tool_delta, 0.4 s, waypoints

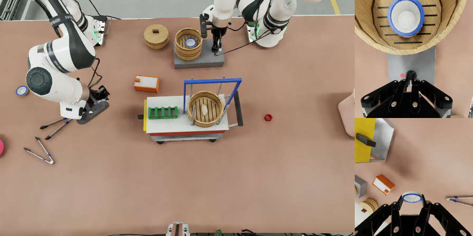R -351 768 364, 4 96 28, -81 20 -56, 60. L 187 861 731, 1 100 0, -3 0 100, 13. Camera 933, -2 94 35, 100 2 0

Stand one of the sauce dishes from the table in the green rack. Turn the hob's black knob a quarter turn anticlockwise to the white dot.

R525453451506521479460 L500502499500502492487
